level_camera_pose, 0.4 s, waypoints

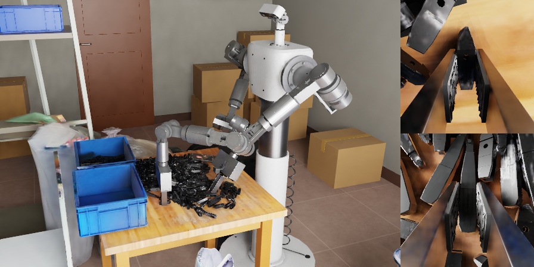R 56 889 1701, -52 82 -26, -44 1 90, 13. L -155 894 1601, 0 100 0, 22 0 -98, 13. Camera 906, 0 34 94, 100 0 0
R514722675448582474456501590013 L461723650500600500522500402013

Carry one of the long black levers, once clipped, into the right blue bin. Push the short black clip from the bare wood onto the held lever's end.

R514710679448581474456500590000 L462711648500600500557501418000
